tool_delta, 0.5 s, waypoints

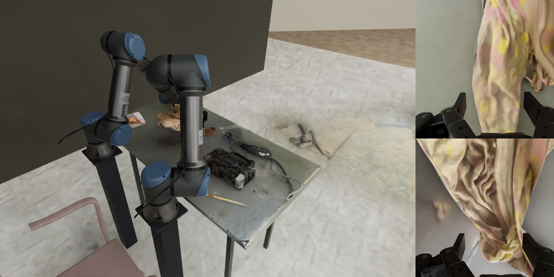R -65 871 1320, 0 100 0, 79 0 62, 74. L -202 864 1619, 0 100 0, -86 0 -51, 73. Camera 904, 0 58 81, 100 0 0

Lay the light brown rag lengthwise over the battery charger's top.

R501500521500500500499 L500499523500500500501
